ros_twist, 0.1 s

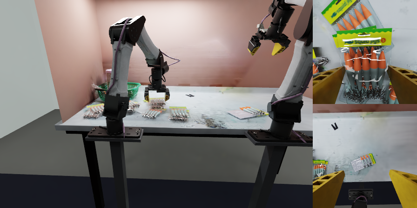R 280 -357 318, 46 -1 -89, 0 -100 2, 94. L 335 162 52, 21 0 -98, 7 -100 2, 89. Camera -519 126 329, 94 4 -33, 5 -100 0

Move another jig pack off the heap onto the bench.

right_twist: {linear: {x: 0.000, y: 0.000, z: 0.000}, angular: {x: 0.00, y: 0.00, z: 0.00}}
right_gripper: {position: 0.094}
left_twist: {linear: {x: 0.000, y: 0.000, z: 0.000}, angular: {x: 0.00, y: 0.00, z: 0.00}}
left_gripper: {position: 0.049}
